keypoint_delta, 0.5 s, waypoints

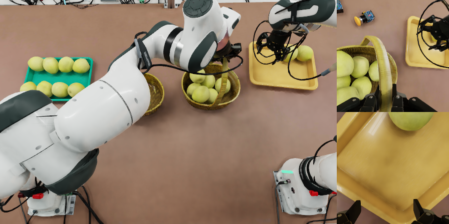R 469 860 598, -6 97 -21, 62 -13 -78, 88. L 210 665 460, 42 89 19, 91 -42 -3, 21. Camera 938, -1 94 35, 100 1 0

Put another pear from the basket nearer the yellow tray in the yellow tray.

R334471338521467608426532557 L500500500481509501519491499
